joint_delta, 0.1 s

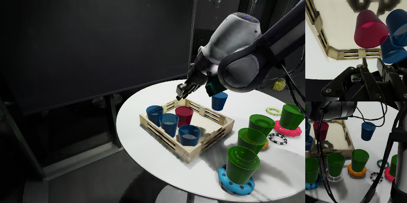R joints 11 32 2 -112 -7 174 14, 726 175 144, 50 13 -86, -13 99 8, 27. Camera 286 563 448, 76 -42 -49, -51 -86 -4

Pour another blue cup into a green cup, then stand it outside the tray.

R506551517571517479511501
